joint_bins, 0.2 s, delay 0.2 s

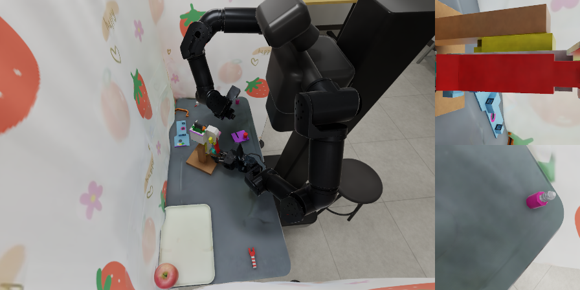R joints -93 -5 154 -103 28 -41 43, 183 -220 83, -25 -50 -83, -78 61 -13, 45. L joints 3 37 -69 -90 20 -23 28, 284 28 56, 81 -53 -26, -55 -83 -1, 25. Camera 323 575 956, -5 -56 -83, -100 10 0

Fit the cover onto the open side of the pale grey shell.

143 135 132 136 131 111 142 109 128 128 128 128 128 128 128 59
